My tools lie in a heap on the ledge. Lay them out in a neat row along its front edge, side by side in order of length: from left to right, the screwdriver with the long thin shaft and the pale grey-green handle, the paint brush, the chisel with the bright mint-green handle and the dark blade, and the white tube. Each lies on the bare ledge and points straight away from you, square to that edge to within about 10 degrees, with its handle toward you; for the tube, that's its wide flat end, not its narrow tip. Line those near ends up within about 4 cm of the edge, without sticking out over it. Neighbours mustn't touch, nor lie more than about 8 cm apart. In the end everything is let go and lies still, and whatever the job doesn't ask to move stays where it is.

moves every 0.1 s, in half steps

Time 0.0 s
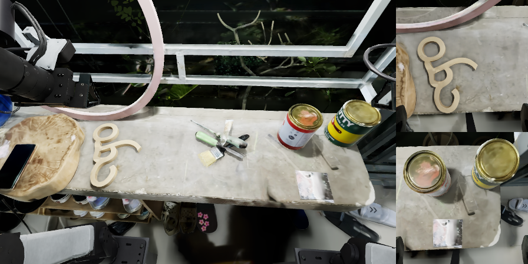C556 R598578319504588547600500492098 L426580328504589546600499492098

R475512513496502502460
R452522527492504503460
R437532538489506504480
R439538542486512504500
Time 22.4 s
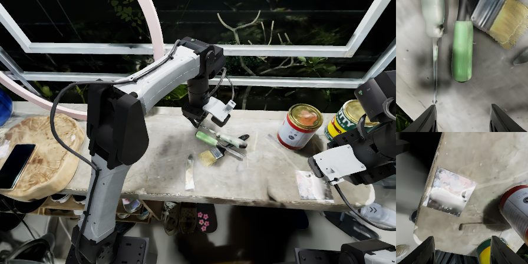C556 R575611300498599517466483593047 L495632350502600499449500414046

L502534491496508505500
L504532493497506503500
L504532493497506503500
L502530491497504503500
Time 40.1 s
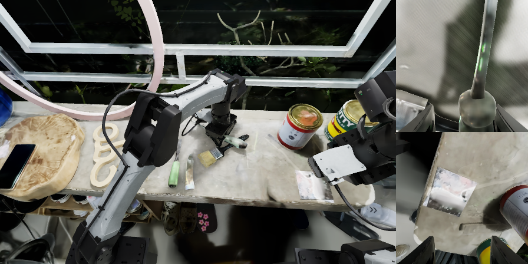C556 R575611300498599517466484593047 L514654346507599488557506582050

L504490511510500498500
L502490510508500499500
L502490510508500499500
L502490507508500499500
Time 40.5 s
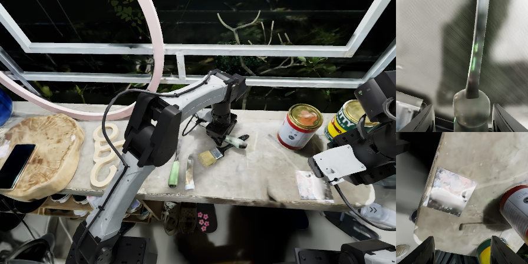C556 R575611300498599517466484593047 L514655347509599489557504582050

L500490506507500501500
L499488504507500501500
L500486506507500501500
L499486504
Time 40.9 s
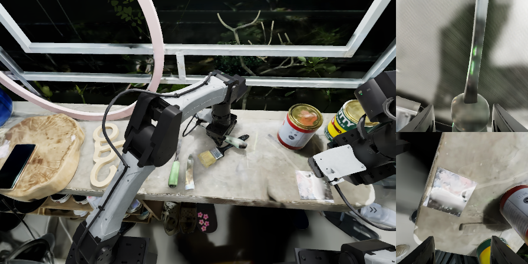C556 R575611300498599517466484593047 L514655347508599490556504582050

L500484503
L500484503
L500484503
L500486503
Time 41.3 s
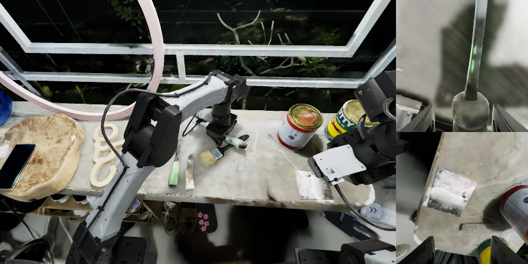C556 R575611300498599517466484593047 L514654347507599492557503582050

L500490503
L502494501
hold
hold
hold
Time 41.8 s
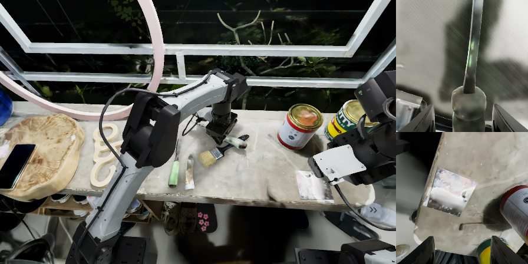C556 R575611300498599517466484593047 L514653347508599492557502582050

L500500500500500500460
L500500500500500500460
L500502500500500500472
L498502499498500499476
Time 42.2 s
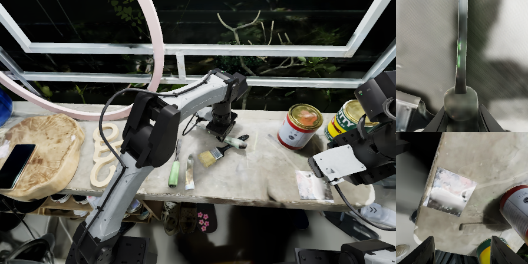C556 R575611300498599517466484593047 L514653347508599493557501582025

L498502499497500500476
L498500499497500500476
L496456499500508500490
L491410495500516500490
L474408493505526497490
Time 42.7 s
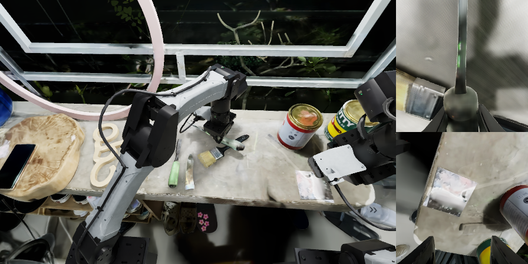C556 R575611300498599517466484593047 L511648344504599488559507580025

L463426494514532491490
L438450477510536495490
L424474471506538500490
L418490473504540501490
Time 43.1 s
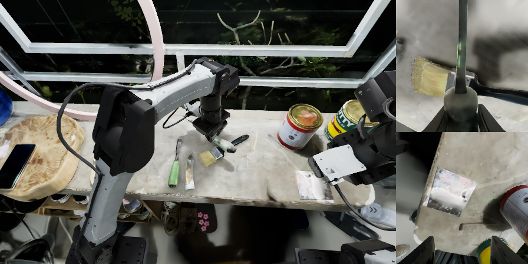C556 R575611300498599517466484593047 L503640338505599491572503570025

L416496471506540502490
L442494484506532500490
L444492485506532500490
L438494483507534498490
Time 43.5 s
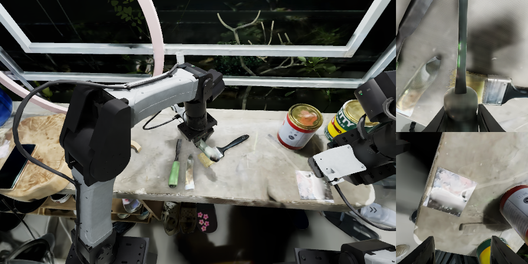C556 R575611300498599517466484593047 L494639334504600491581502559025

L420496472506536502490
L442492487507528501490
L442492494507530501490
L433498494506534500490
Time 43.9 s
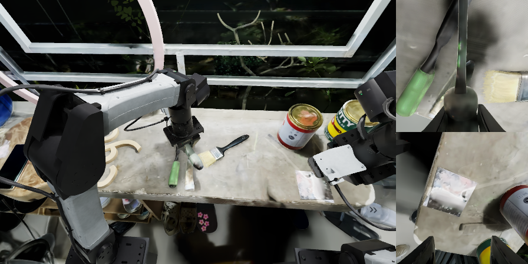C556 R575611300498599517466484593047 L482638328502600492589502546025

L413500490504538501490
L438498498504530501490
L438496504507532501490
L430500507506536502490
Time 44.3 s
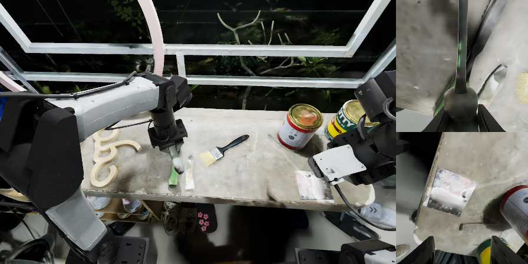C556 R575611300498599517466484593047 L471638327501600493594501534025

L412500506504540501490
L435500510504532501490
L435502510504534501490
L431504509504538501490
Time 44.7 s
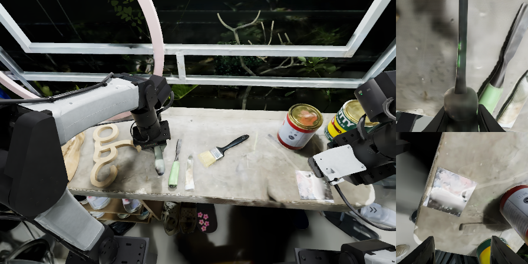C556 R575611300498599517466484593047 L459638327501600495598500521025

L414506507504542501490
L437504508504534501490
L455526508504532501490
L467544511504530501490
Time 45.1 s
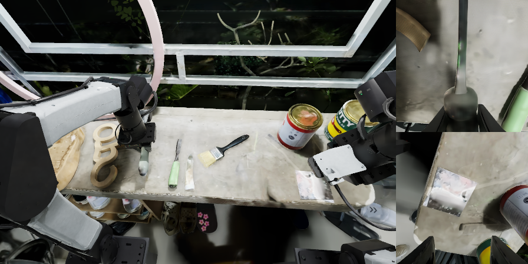C556 R575611300498599517466484593047 L450640328501600498600499507025

L468554503500528503490
L466550502497524503490
L473540500497520503490
L482540500495514503490
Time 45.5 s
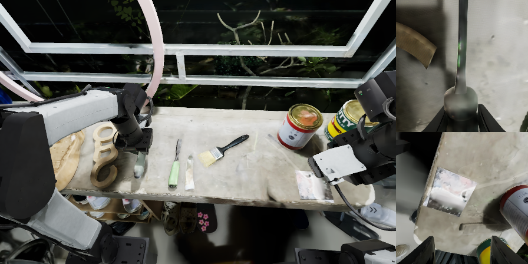C556 R575611300498599517466484593047 L446645329501600500600499497025

L489542498495508503490
L491542498495504503490
L491538495493502502490
L490532496493502502490
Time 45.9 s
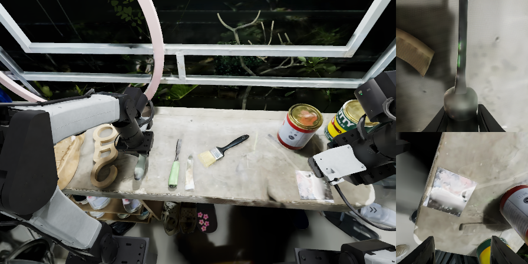C556 R575611300498599517466484593047 L446649329501600501600499495025

L490532496493502502490
L491534495493502502490
L492536491493502502490
L491530492493502502490
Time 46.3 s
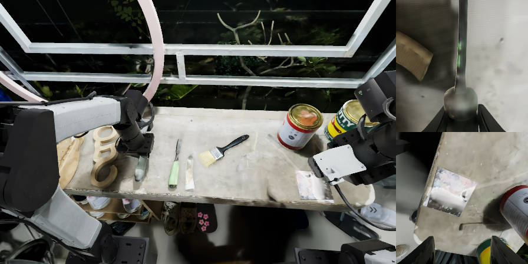C556 R575611300498599517466484593047 L446651329501600500600499495025

L492524493493502502490
L493520499495502503490
L493520499495502503490
L493520499495502503490
L493520499
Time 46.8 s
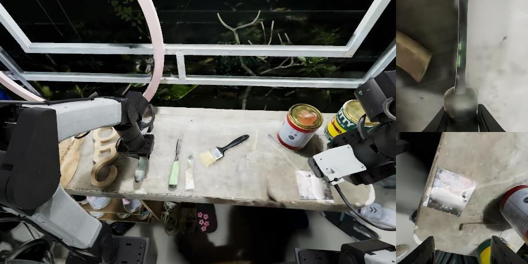C556 R575611300498599517466484593047 L446652328500600499600500494025

L494514498
L496506499
L497502500
hold
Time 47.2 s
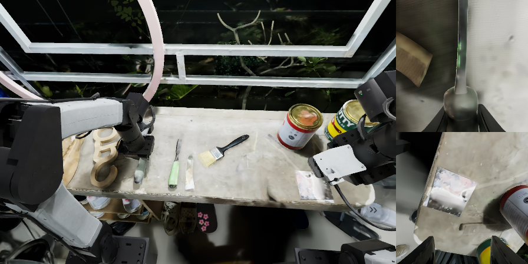C556 R575611300498599517466484593047 L445653328500600498600500494025

hold
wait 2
L500500500500500500524
L500500500500500500524
L500500500500500500519
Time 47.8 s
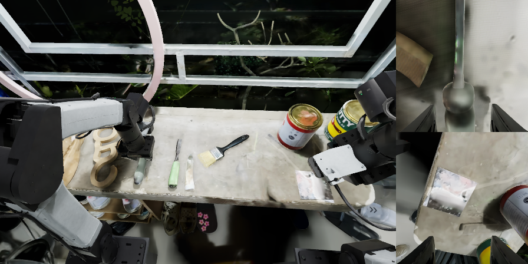C556 R575611300498599517466484593047 L445654328499600498600500493048

hold
hold
hold
R479506521497498500500 L500470500
R457512540496496499500 L500442500
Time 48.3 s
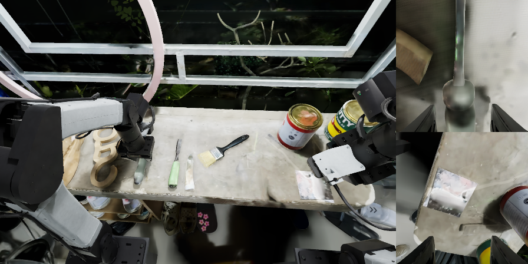C556 R573611300498599515465485592047 L445653326499600495600501493048

R444514552494496498500 L501418508
R439512563497498500500 L496398526518500497500
R437508565500500500500 L487392523523500499500
R439504563502500501500 L481398513521500500500
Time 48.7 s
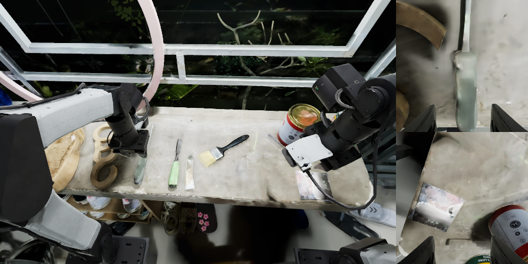C556 R565615307498600509461491592047 L443643326499600495600501494048

R437508565500498500500 L466410505520500502500
R435510568500498500500 L453418499517502502500
R435510565500498500500 L446424495516502503500
R435512565500498500500 L443426495519504503500
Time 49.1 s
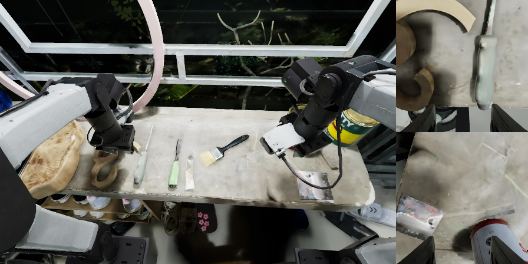C556 R554618317499600506458495591047 L435631323498600500600502496048

R432512565500496500500 L439428491519506503500
R432512565500496500500 L438432488519506503500
R432514565497496500500 L440434487517508505500
R432516562497496500500 L438434485517508505500
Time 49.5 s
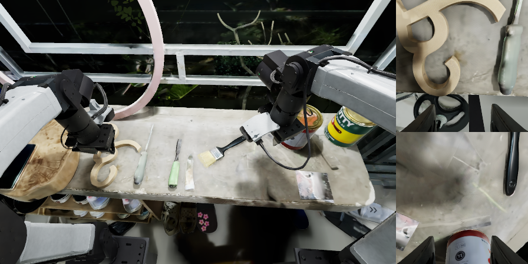C556 R544621328499600504455496589047 L424624319496600505600504498048

R434518559497496500500 L440434487517508505500
R435524555496494499500 L438432485517510505500
R434528554496494499500 L438432483516510503500
R435532552496494499500 L442434484516510503500
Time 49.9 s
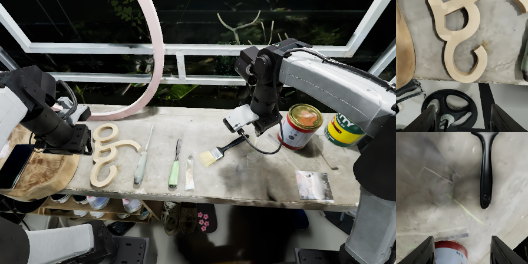C556 R534625338501600502452499588047 L411617315494599509600506499048

R446544540496494499500 L467450495514512502500
R457550531 L492464503513512501500
R465550525497496500500 L508472507511510499500
R467542522 L509474508510506498500
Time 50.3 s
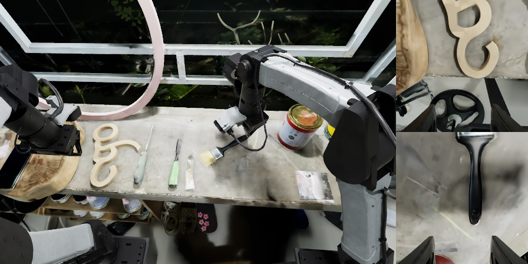C556 R530633342503600498450503587047 L408614314493599511600508495048

R469534520499496502500 L510474506510504498500
R475528513 L509474508510502498500
R481526510 L508478507510502498500
R483526507 L506488505
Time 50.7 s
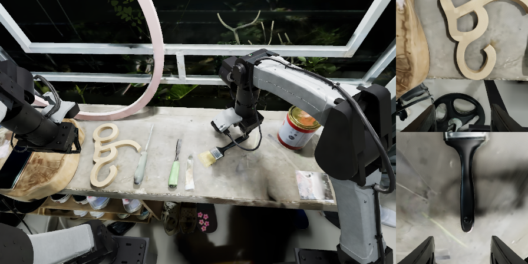C556 R528636344502600498450502586047 L409611314493599515600508495048

R486530501 L504496501
R490536496
R491540492
R491538492
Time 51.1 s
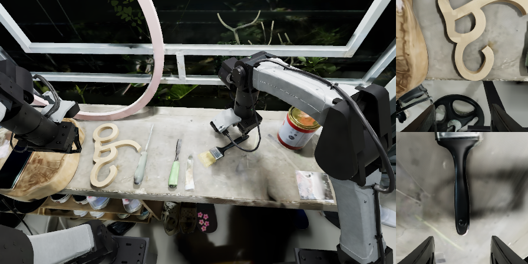C556 R527638345501600500450501586047 L409611315494599515600507494048

R492534491
R491530492
R491526492
R491524492
R491524492
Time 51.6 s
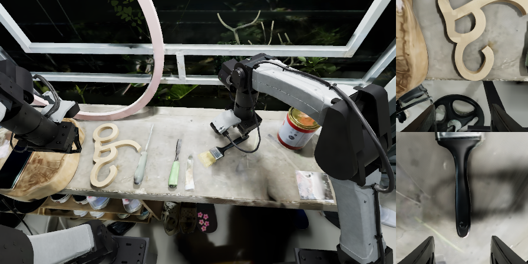C556 R527639345502600499450501586047 L409611315494599515600507494048

R491524492
R492520493
R494512495
R496504499
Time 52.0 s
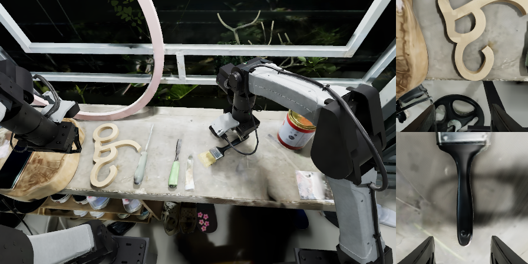C556 R527641344503600498449503586047 L409611315494599515600507494048

hold
hold
R495524496
R494542495502498501500
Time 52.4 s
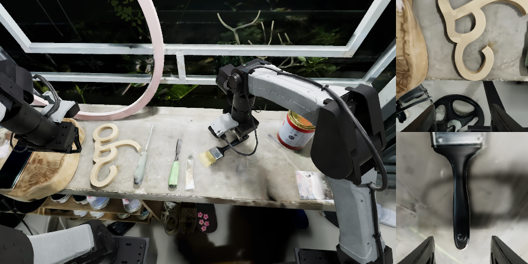C556 R526644344501600499449502586047 L409611315494599515600507494048

R496548486
R499540489
R501532493
R503526497
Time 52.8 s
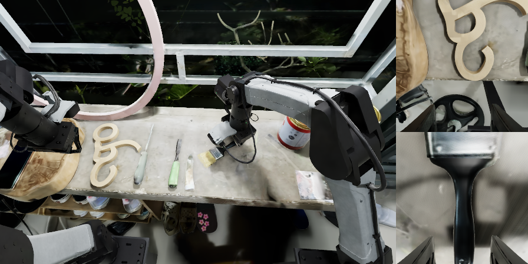C556 R525651343501600499448502585047 L409611315494599515600507494048

R503524497
R503518497
R501516498
R500516500
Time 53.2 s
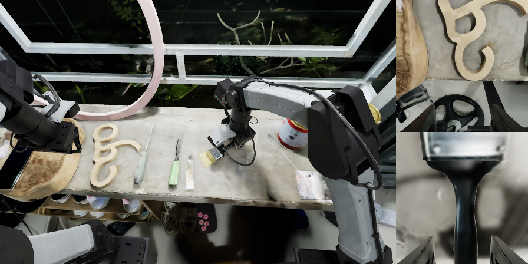C556 R525654343501600499448502585047 L409611315494599515600507494048

R500518503
R500516500
R501510498
R503504497
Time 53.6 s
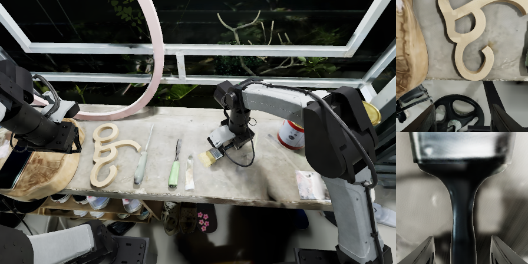C556 R525656343502600498448502585047 L409611315494599515600507494048

hold
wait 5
R501502498500500500460
R501502498500500500460
R504502495498500499475
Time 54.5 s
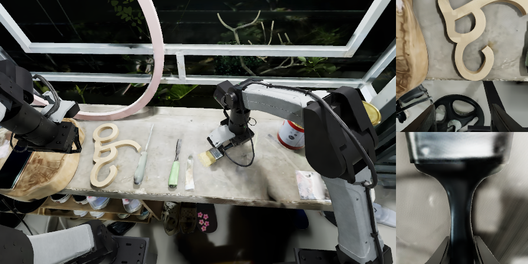C556 R525656343501600499448501585019 L409611315494599515600507494048

R504502495498500499481
R504502495498500499481
R504502495498500499481
R504468495497508500490
R504432495496518499490
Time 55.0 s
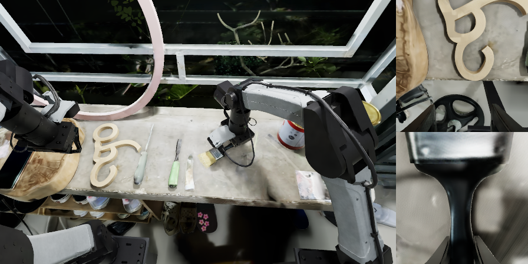C556 R526655341503600495449506586019 L409611315494599515600507494048

R499412502497534500490
R482396529509546508490
R466410526509554508490
R454424516508558507490
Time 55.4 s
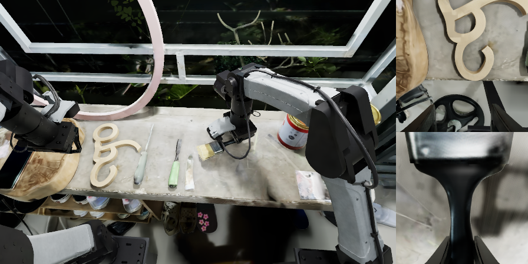C556 R525644341504600492467509594019 L409611315494599515600507494048

R438448507506560505490
R427474495502562504490
R427486489499564504490
R427486489498564506490
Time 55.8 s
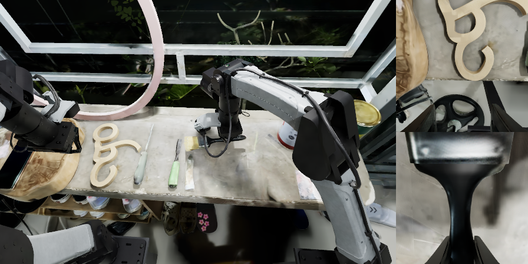C556 R515641338502599490493511599019 L409611315494599515600507494048

R427480492499566507490
R427478492501566508490
R426478491501566508490
R426478488499564507490
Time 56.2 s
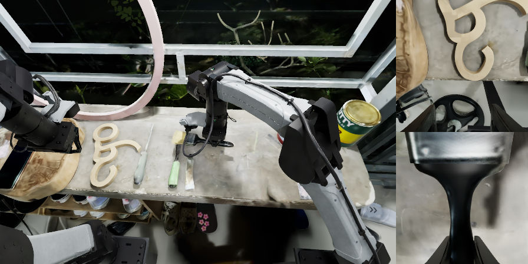C556 R505641335498599488522512597019 L409611315494599515600507494048

R426480488499564507490
R427482489498564509490
R427480489498566509490
R427478489499566510490
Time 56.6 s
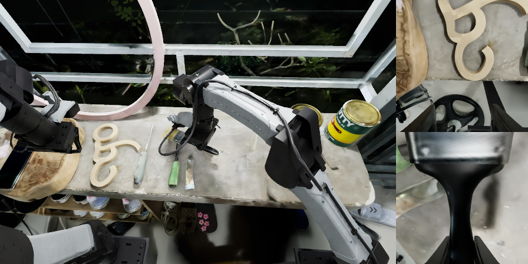C556 R495641332494599487545514588019 L409611315494599515600507494048

R426478488499564510490
R427478486499564510490
R426480488501564511490
R430480489501564514490
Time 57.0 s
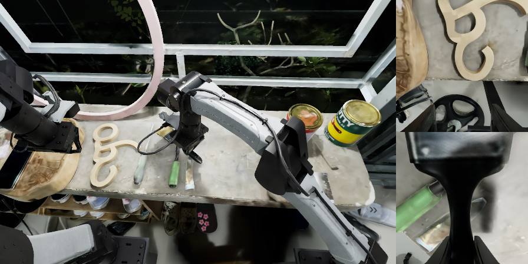C556 R483641327487599489570517569019 L409611315494599515600507494048

R429478490502564515490
R434478487501564514490
R437476484499564513490
R437474484499564513490
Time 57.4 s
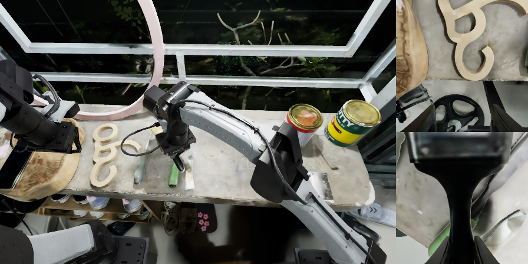C556 R472641324480598494586521547019 L409611315494599515600507494048

R434470487501562514490
R433472491502562515490
R436486500505564515490
R445502505505566512490
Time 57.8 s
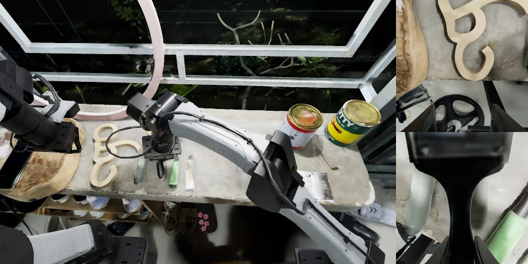C556 R460641319471596499593528522019 L409611315494599515600507494048

R472528510502558501490
R492534515500548494490
R499536523501540493490
R500528524504530495490
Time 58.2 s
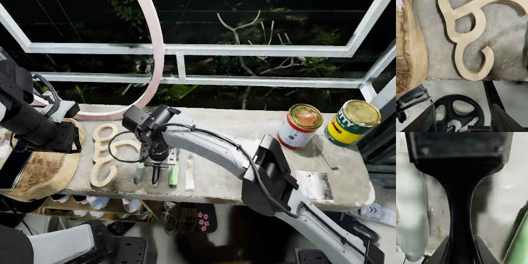C556 R459649318475597501597525501019 L409611315494599515600507494048

R494514524508520499490
R491498522510512504490
R497502519510508501490
R500504516510506501490
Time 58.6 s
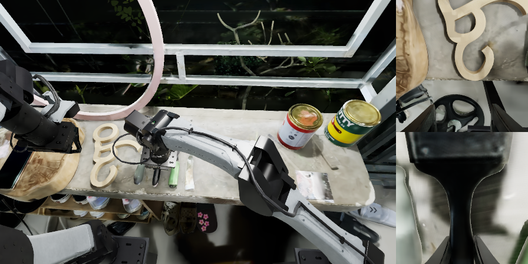C556 R459653319475597502597525497019 L409611315494599515600507494048

R498496517510506501490
R501490514509504502490
R501486514510504504490
R502490513509504502490
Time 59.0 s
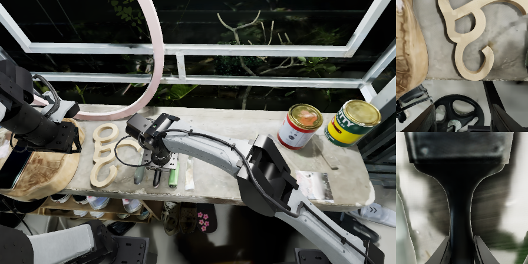C556 R459655319475597503597525496019 L409611315494599515600507494048

R502490513507504501490
R502490513508504499490
R502490513508504499490
R502490513508504499490
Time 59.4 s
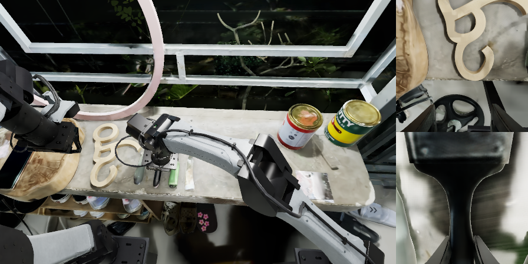C556 R459655319474597503597526496019 L409611315494599515600507494048

R502490513508504499490
R502490513507504498490
R502490513507504498490
R501490514508504499490
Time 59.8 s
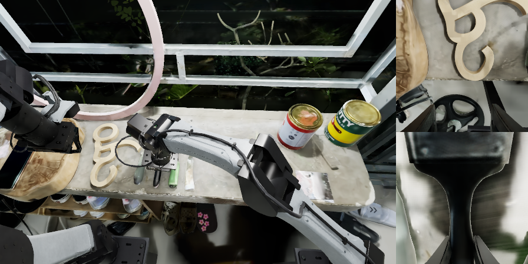C556 R459655319474597503597526496019 L409611315494599515600507494048

R501490514508504499524
R502490513507504498524
R504492511507504498518
R508496512504504498500
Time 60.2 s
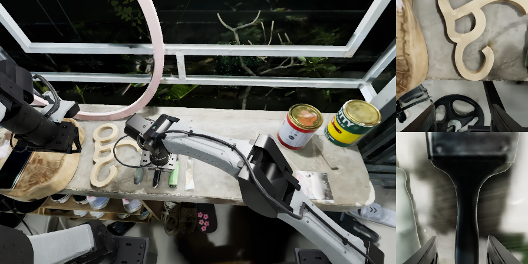C556 R457654319473596505596527496041 L409611315494599515600507494048

R509496514
R509498511
R508456507
R506416505
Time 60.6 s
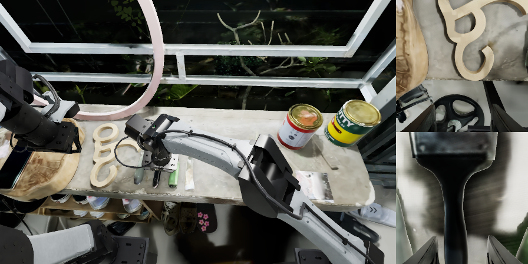C556 R461653318479598505598521496041 L409611315494599515600507494048

R492376509513500506500
R478364513525500514500
R504380498529500504500
R518368486530500500500
